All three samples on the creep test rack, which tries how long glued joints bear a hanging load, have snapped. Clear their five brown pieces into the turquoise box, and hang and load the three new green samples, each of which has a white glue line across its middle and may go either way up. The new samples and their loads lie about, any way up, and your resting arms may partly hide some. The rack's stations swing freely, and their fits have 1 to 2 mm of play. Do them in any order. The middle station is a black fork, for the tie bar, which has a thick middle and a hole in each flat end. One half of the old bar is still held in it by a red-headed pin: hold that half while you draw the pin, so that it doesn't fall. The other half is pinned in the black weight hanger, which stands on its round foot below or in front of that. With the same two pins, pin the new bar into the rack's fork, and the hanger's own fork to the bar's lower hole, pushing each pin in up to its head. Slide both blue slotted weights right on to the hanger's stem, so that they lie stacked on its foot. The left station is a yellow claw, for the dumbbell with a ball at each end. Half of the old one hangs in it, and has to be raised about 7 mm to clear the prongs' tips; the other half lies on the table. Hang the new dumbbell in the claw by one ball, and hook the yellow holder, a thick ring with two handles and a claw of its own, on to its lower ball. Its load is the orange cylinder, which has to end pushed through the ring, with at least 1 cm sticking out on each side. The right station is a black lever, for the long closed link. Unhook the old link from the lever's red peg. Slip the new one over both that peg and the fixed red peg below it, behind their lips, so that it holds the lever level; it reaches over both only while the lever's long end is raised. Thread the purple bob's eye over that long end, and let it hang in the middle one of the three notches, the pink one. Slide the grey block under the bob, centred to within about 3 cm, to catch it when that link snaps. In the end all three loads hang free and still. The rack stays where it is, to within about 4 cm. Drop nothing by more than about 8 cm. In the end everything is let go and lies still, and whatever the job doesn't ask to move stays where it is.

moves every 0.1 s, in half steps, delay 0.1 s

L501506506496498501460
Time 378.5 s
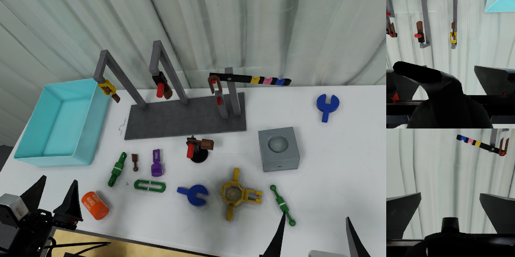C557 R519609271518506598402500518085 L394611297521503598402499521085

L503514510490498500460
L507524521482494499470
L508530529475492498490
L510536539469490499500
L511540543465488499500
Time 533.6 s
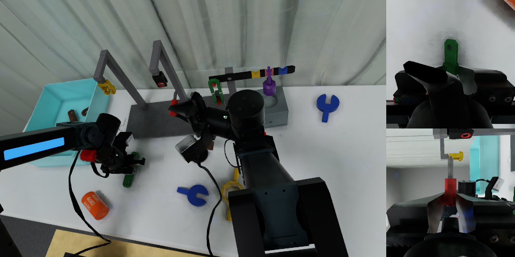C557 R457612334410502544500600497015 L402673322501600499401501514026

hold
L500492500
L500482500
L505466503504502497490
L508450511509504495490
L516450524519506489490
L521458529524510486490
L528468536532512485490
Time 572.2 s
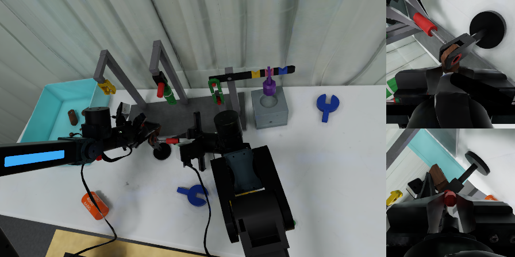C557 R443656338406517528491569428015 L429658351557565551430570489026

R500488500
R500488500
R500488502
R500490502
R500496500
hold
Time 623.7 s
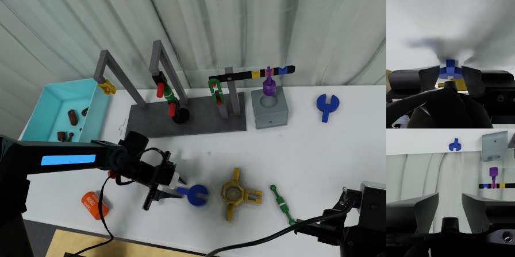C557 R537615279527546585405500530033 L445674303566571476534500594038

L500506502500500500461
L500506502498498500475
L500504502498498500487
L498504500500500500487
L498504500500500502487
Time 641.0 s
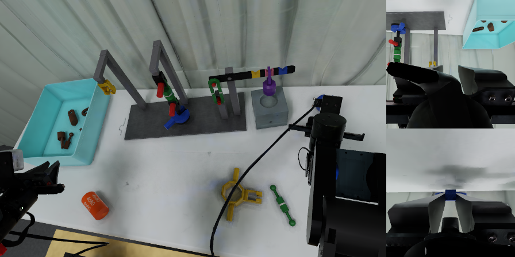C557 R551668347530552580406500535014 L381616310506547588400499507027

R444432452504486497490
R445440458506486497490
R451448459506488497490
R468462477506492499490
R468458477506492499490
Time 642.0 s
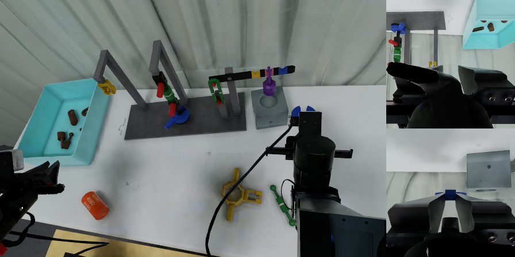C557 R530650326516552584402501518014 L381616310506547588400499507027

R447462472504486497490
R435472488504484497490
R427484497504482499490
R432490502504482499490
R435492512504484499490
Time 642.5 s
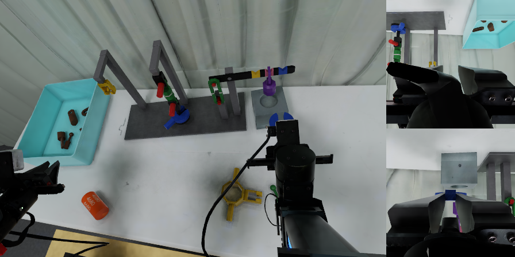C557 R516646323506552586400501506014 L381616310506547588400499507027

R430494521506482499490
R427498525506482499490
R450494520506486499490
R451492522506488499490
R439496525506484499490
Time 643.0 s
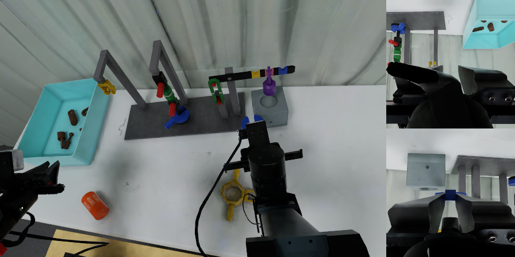C557 R501648326494552585400501493014 L381616310506547588400499507027

R423500526506480499490
R448496518506486501490
R450494518506488501490
R439494523506486501490
R423498526506482499490
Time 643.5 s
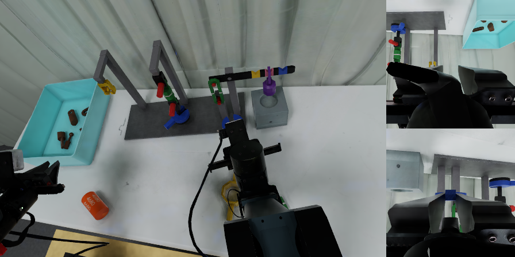C557 R488651330485551585402500482014 L381616310506547588400499507027

R446496518506486499490
R450498516504486499490
R439500521504484501490
R425502524504480501490
R443500513502484502490
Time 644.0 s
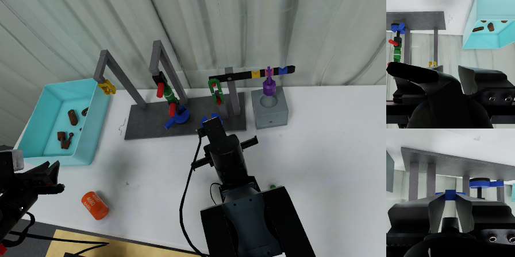C557 R474653334474550583405501470014 L381616310506547588400499507027

R454500515502488500490
R453502521504490499490
R455504521504490499490
R456502515502490500490
R468500517502492500490
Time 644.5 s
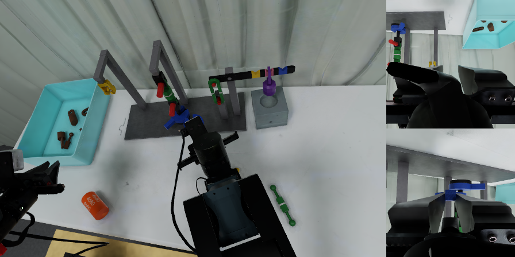C557 R463655338466550580408501461014 L381616310506547588400499507027

R476500516504494501490
R482502513
R482498513504496501490
R482492515504496501490
R485492510
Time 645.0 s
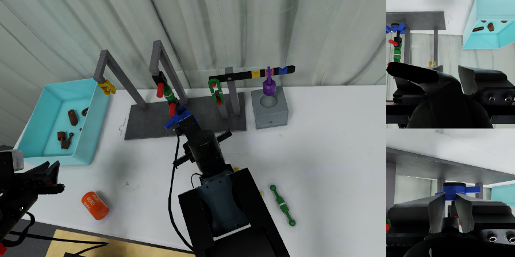C557 R458657341464550579409501458014 L381616310506547588400499507027

R487496510
R488500512
R491498509
R495494505
R494492503
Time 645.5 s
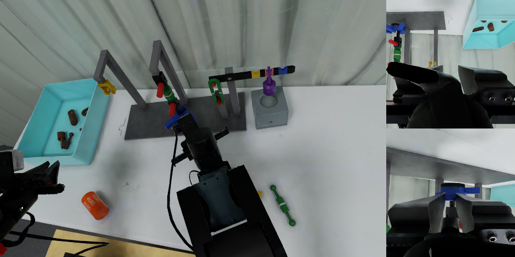C557 R457658343463550578410501457014 L381616310506547588400499507027

R494492503
R496492503
R498494502
R500494502
R500494502
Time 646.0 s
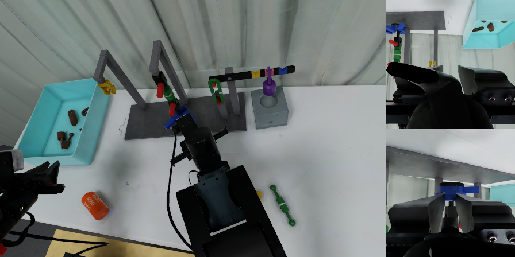C557 R456658343463549579410501457014 L381616310506547588400499507027

R500496502
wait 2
R499500504
R497502507504498499490
R494508515
R489516518504498501490
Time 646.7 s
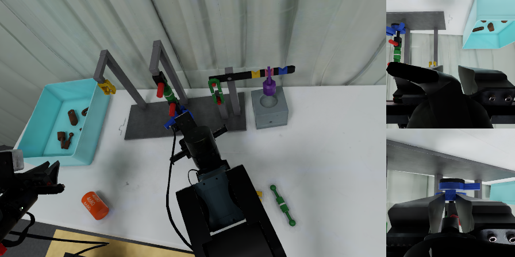C557 R456657345462547580410502456014 L381616310506547588400499507027

R485512522
R484508525
R488506516
R492510511
R492514511
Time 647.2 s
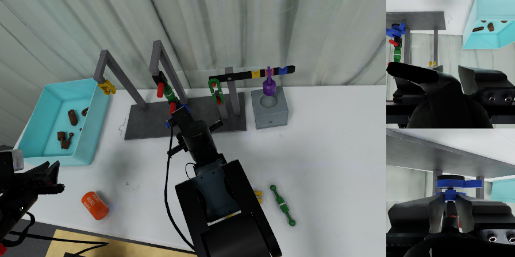C557 R453657350461544581410502456014 L381616310506547588400499507027

R490514514
R491512509
R493514507
R495516507
R495516509
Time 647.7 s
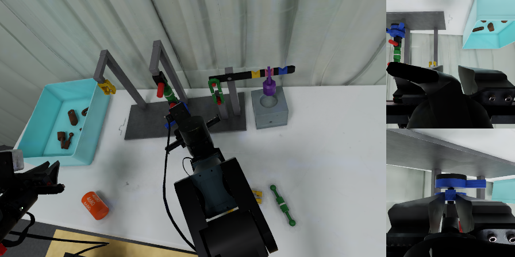C557 R451657354461544581410502456014 L381616310506547588400499507027

R497518505
R498518500
R497516496
R499514496
R499510496
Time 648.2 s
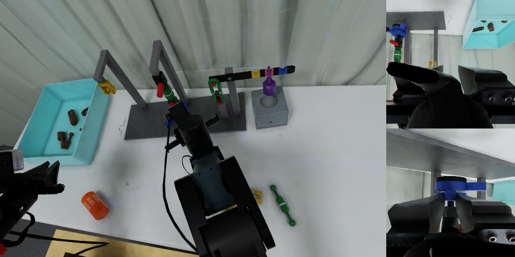C557 R451658355461545581411502455014 L381616310506547588400499507027

R500510498
R500510498
R500510498
R500506498
hold
hold
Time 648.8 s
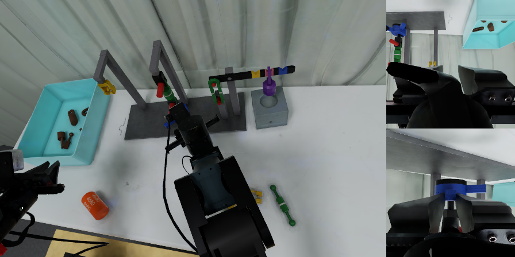C557 R450659355461546580411502455014 L381616310506547588400499507027

hold
R500502500498500500515
R500502500500500500515
R502502498500500500512
hold
hold
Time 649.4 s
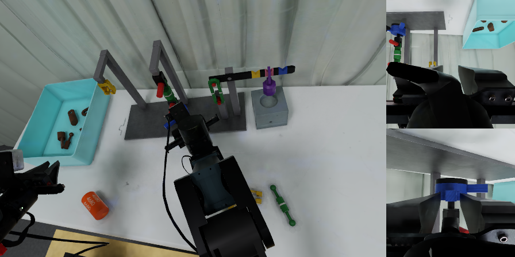C557 R450659355461546580410502455027 L381616310506547588400499507027

hold
hold
R502498498
R503496495
R508490487
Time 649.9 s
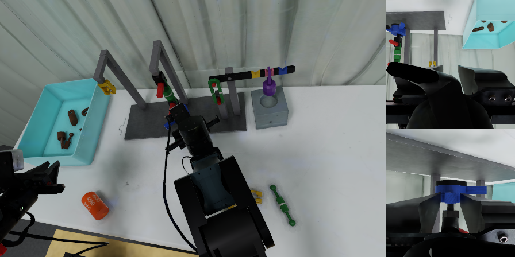C557 R451660354461546580410502455027 L381616310506547588400499507027

R511478480
R521470464502500500500
R527468453500500498500
R534478442493498495540
R537484440491496491540
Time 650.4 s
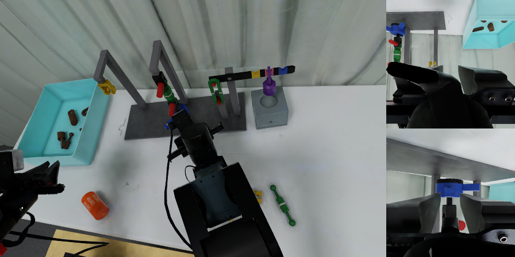C557 R454657345462548579411501455034 L381616310506547588400499507027

R536492442488496490540
R535500438484496488522
R536504434482494489510
R540506431480494487500
R527504453486496490500
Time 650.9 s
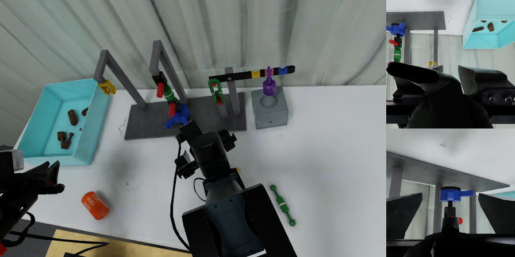C557 R463656330464560572412503453082 L381616310506547588400499507027

R527504451486496490500
R533506440482496491500
R540506431480496489500
R527504451487496492500
R527504449485496492500
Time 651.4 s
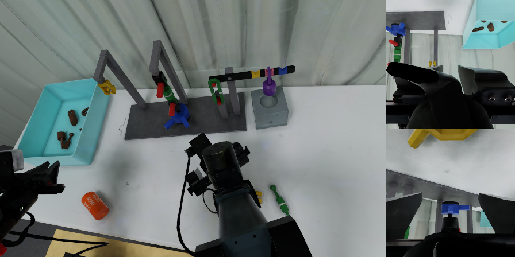C557 R471657318468571563413504451082 L381616310506547588400499507027

R533504440483496493500
R540504431479496493500
R527504449485496494500
R521504454487496494500
R520502459487498496500
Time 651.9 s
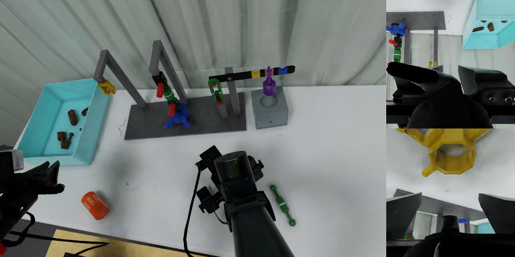C557 R478658305471580553414502449082 L381616310506547588400499507027

R522502460487498496500
R517502465490498498500
R514500470491496497500
R511498476493498497500
R509498480496498499500
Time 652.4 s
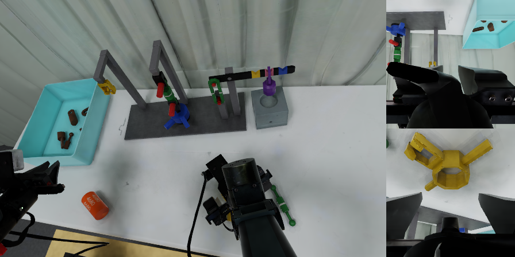C557 R482659298473584547414501449082 L381616310506547588400499507027

R507500483496498499500
R507500483494498499500
R507498483494498499500
R507498483
R504498489
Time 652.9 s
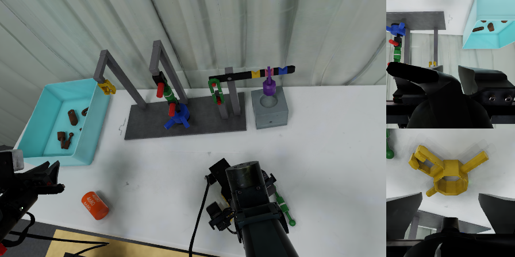C557 R484659295475586544414501449082 L381616310506547588400499507027

R499498494
R497496496
R497496496
R499496496
R499496496
R499498496
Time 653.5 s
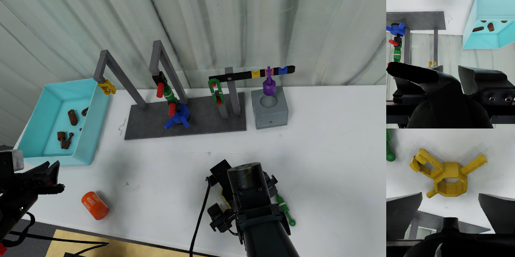C557 R485659294474586543414501448082 L381616310506547588400499507027

hold
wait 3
R498506502
R495510505
R492522511
R491530518
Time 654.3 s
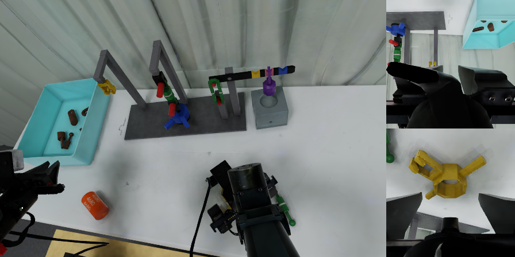C557 R485660294474587542415500448082 L381616310506547588400499507027

R493520517
R493516517
R493514517
R492518515
R494514513
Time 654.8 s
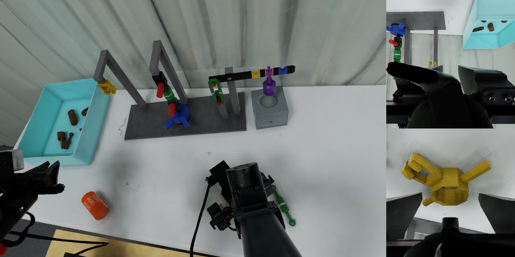C557 R483665296474587542415500448082 L381616310506547588400499507027

R498508510
R498508510
R498510510502502498500
R496512511
R497510509
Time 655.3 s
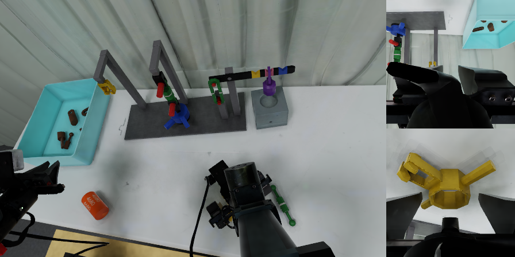C557 R482668298474587542415500448082 L381616310506547588400499507027

R497506509
R499504508
R499502506
R501502504500502498460
R501502504500502498460
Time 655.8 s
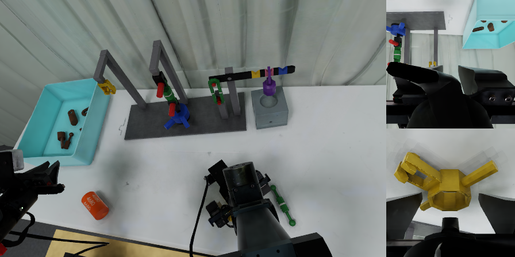C557 R482669298474587543415500448075 L381616310506547588400499507027

R501502504500502500460
R500502500500502500460
R500502500500500500460
R500502500500500500460
hold
